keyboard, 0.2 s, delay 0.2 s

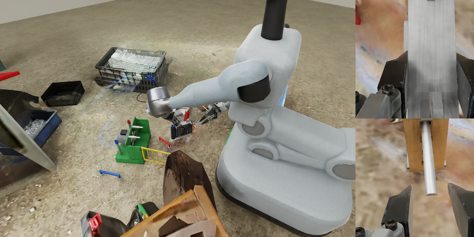R 173 1009 959, -77 55 -31, -37 0 93, 28. L 24 982 900, 53 82 22, 37 0 -93, 29. Camera 1090, 0 71 70, 100 0 0

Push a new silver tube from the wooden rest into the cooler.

R> x28 L> x29
